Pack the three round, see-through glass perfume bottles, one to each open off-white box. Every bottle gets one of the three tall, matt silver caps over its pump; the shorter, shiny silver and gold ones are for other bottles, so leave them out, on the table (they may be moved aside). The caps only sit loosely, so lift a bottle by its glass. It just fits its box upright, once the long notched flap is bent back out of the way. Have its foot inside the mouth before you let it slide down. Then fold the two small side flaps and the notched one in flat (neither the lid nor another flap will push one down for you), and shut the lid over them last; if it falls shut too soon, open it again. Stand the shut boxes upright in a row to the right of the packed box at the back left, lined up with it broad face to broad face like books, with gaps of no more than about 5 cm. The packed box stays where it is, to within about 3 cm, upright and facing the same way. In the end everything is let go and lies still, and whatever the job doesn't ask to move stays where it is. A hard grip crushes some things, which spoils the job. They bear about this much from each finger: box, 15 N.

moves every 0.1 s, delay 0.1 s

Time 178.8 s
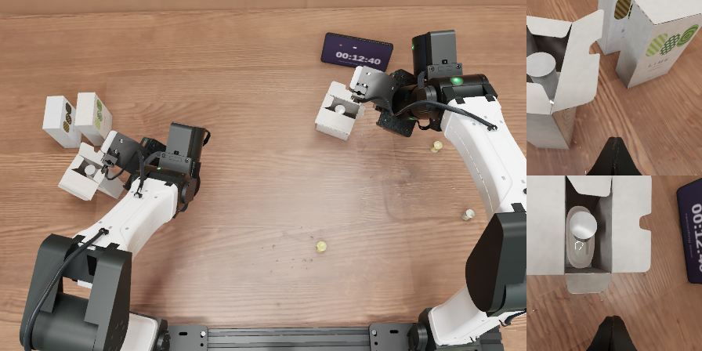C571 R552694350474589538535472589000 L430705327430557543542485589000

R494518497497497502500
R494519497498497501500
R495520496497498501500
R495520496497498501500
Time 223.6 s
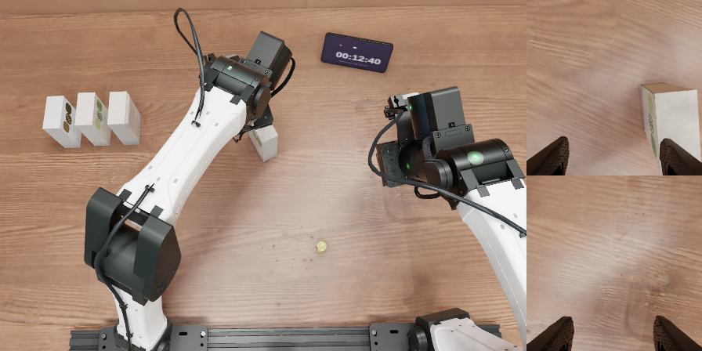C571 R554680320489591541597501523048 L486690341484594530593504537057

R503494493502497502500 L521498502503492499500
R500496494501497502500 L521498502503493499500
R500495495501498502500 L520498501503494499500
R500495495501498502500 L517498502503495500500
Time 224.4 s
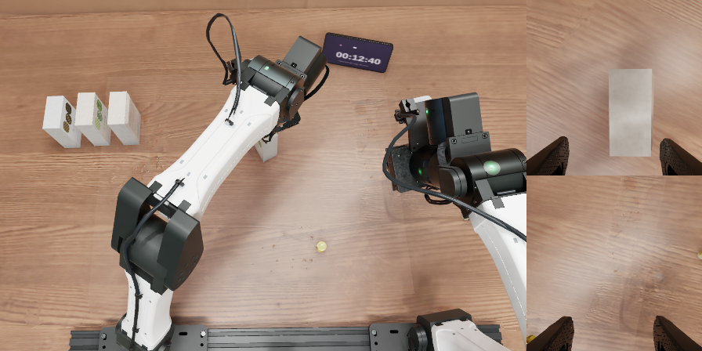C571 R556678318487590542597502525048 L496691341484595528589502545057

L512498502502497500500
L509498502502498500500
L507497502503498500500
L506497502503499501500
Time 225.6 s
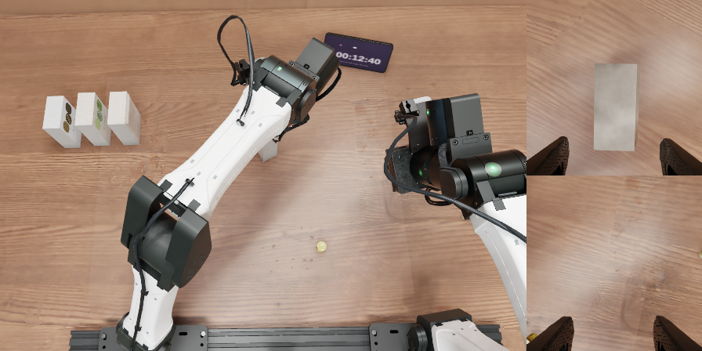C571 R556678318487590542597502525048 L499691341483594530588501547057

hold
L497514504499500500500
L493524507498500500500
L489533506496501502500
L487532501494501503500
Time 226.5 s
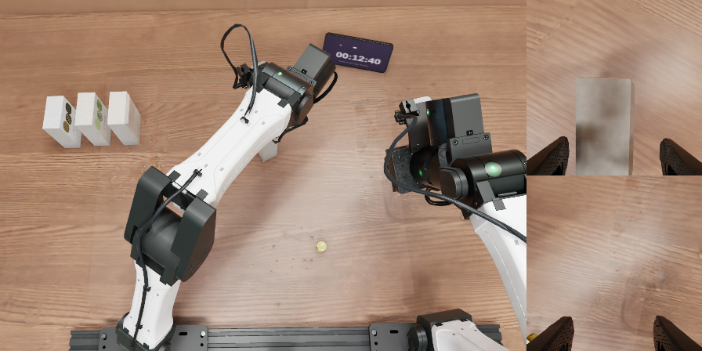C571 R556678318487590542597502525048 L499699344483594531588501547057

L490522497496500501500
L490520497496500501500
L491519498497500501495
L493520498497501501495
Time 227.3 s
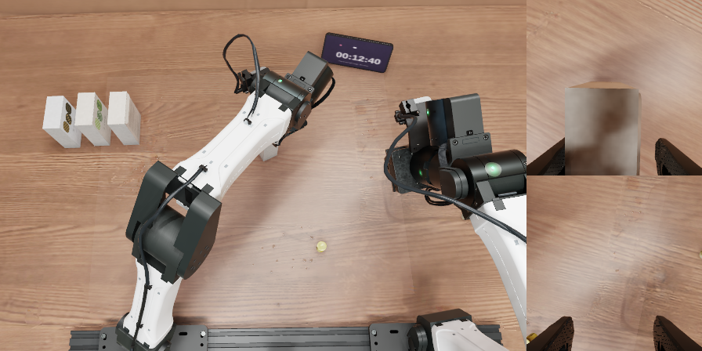C571 R556678318487590542597502525048 L499705346484593532588499547052

L491512496496500501500
L491512496496500501500
L492511496496500501500
L494509496497501501500
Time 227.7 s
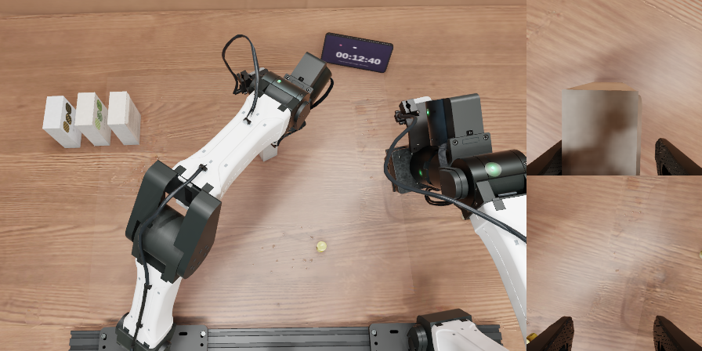C571 R556678318487590542597502525048 L498706345483594531588500548051

L498506497
L500503498499501500495
L500500499500500499495
L500500499500500500495
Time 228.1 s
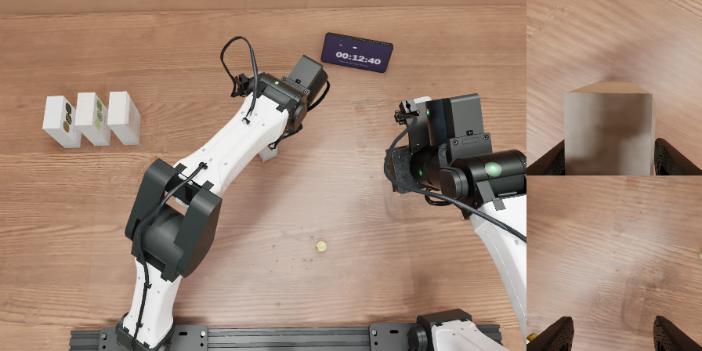C571 R556678318487590542597502525048 L497708345482594529588502547048

L500499500500500500495
L500498500500500500495
L500498500500500500495
L500498501500500500495
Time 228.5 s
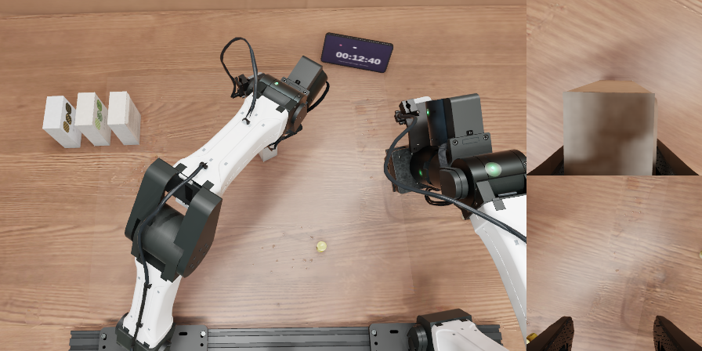C571 R556678318487590542597502525048 L497708344482594529588502547041

L500498501500500500495
L500498501501500500495
L501498501
L501498500
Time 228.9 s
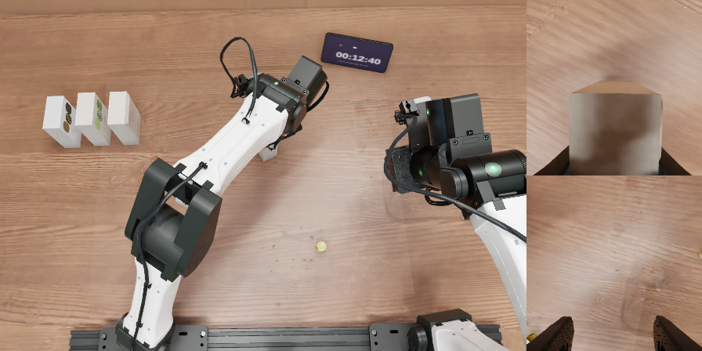C571 R556678318487590542597502525048 L497708344482594529588502547037

L501498500
L500498500
L501498500
L500498500
L500498500
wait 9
L497483502501500498500
L494468504502500497500
L481469506503504497500
L470471512504508496500
L467479511504509497500
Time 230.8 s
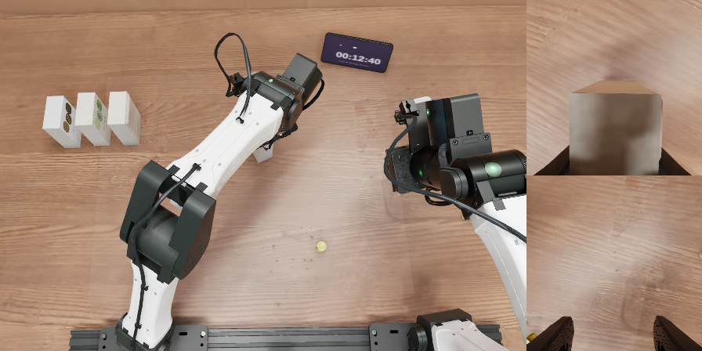C571 R556678318487590542597502525048 L493705344483594528589503545037

L462490506500511499500
L464496505499513499500
L462496505499514499500
L461492506500515499500
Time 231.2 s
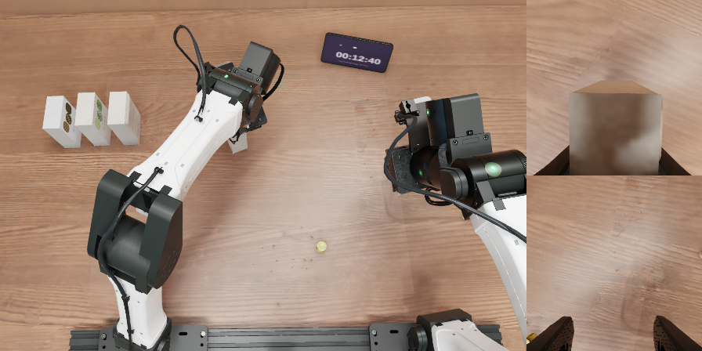C571 R556678318487590542597502525048 L480703347486594531592501539037

L461491507501515498500
L463491507501516498500
L463493507500516498500
L463493507501516498500
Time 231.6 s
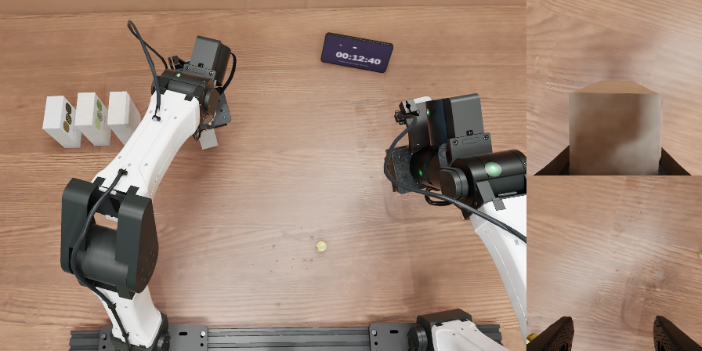C571 R556678318487590542597502525049 L465703349489594532596502529037

L466492508501516498500
L479492505501513498500
L485493506502512497500
L488493506502511497500
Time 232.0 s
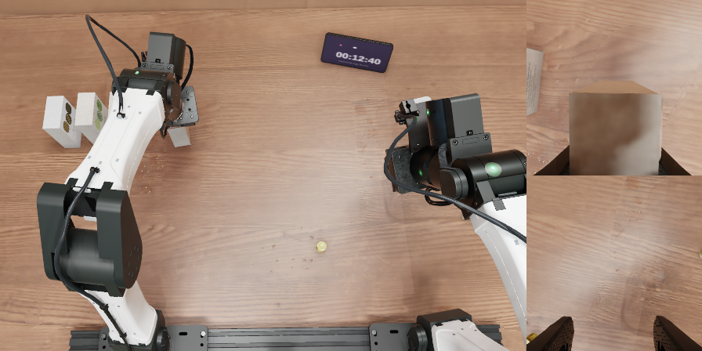C571 R556678318487590542597502525049 L452703350491595531598503519037

L486494506502509497500
L487495505501507497500
L491495506501506497500
L493495507502506497500
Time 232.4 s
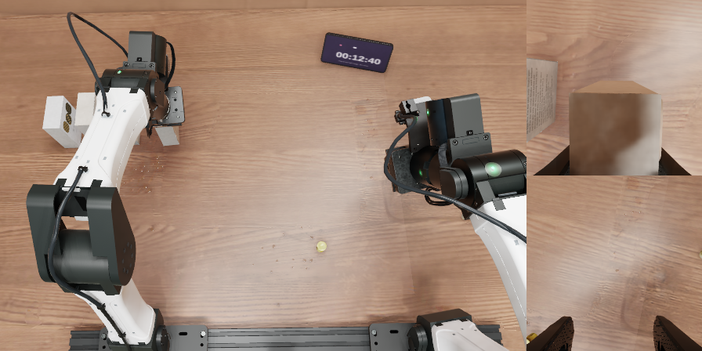C571 R556678318487590542597502525049 L447703350493595531599503512037

L495495507502505497500
L495495508502504497500
L494496508502504497500
L494496509502504497500
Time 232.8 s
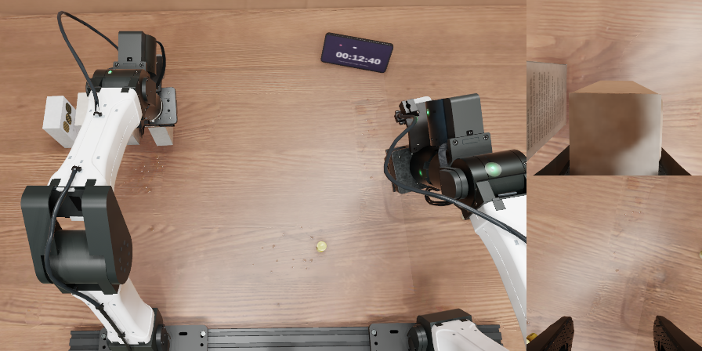C571 R556678318487590542597502525049 L444703350494595531600504509037

L497496509502503497500
L500496509502502496500
L502496509502502496500
L502496509502502496500
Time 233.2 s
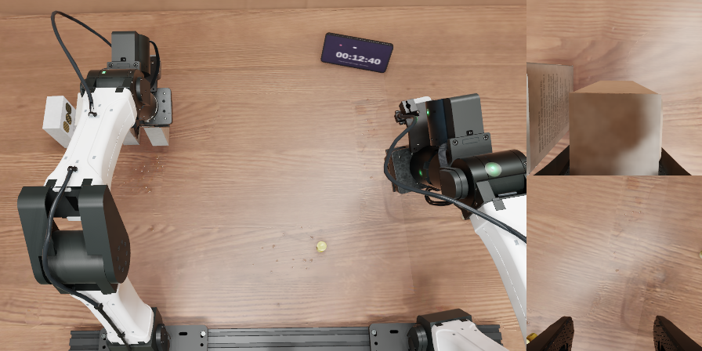C571 R556678318487590542597502525049 L442703350494595531600504507037

L502496509502501496500
L502496509502501497500
L502496509502501497500
L501497507
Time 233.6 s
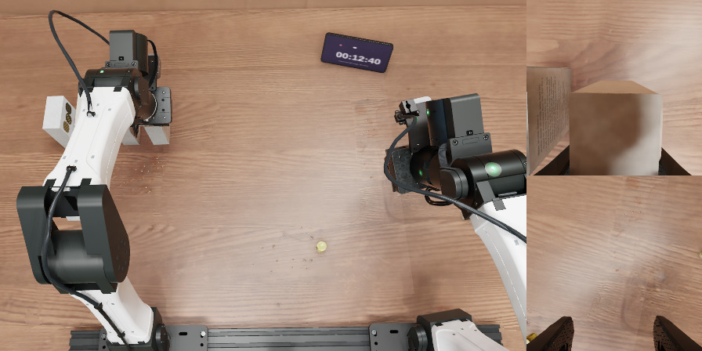C571 R556678318487590542597503525049 L442703351496595532600502506037

L500499504
hold
hold
hold
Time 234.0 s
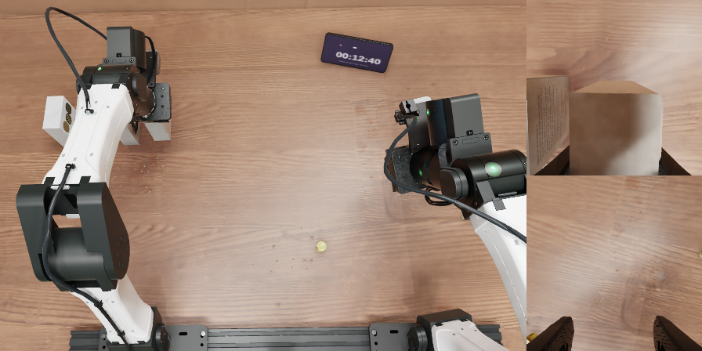C571 R556678318487590542597503525049 L443702352498594533600500505037

hold
L498507498
L496512496498499500500
L495517495
L495521491496500500500
L497519490496500500500
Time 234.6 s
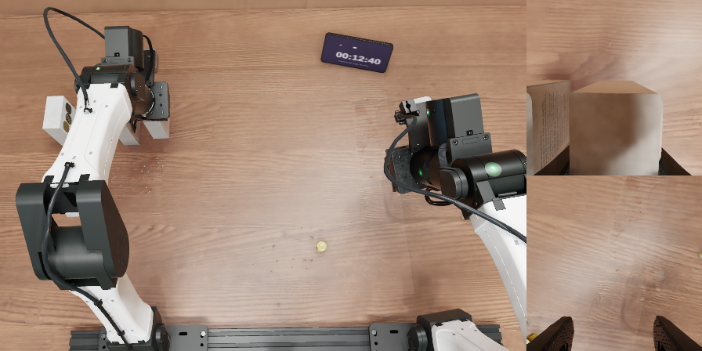C571 R556678318487590542597503525049 L441703354498594534600500506037

L499520489496500500500
L500520490496500500500
L500522489496500500500
L500520489496500500500
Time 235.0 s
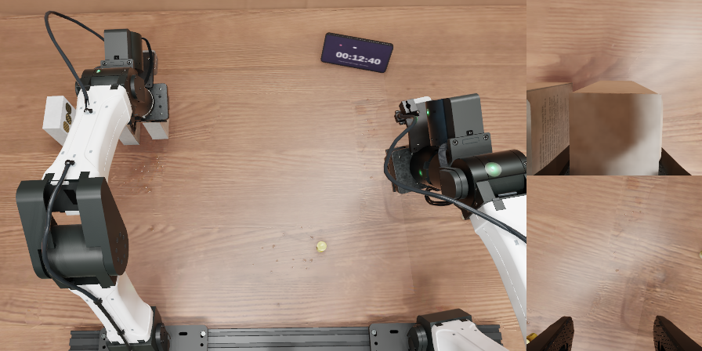C571 R556678318487590542597503525049 L441705354498594535600500506037

L500518491497500500500
L500515494
L500514493
L500514492
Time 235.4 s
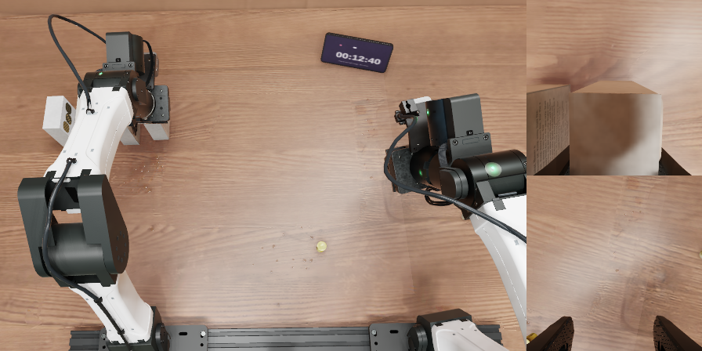C571 R556678318487590542597503525049 L441707354498594535600500506037

L500511492
L500510492
L500510492
L500510492
L500509492
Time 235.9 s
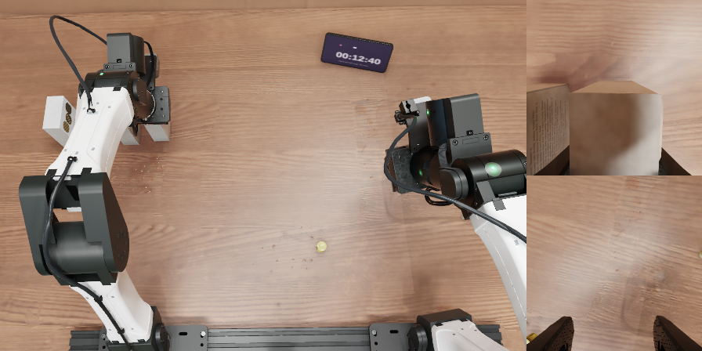C571 R556678318487590542597503525049 L441708354498594534600500506037

L499506494
L499505496
L499505496
L500504496
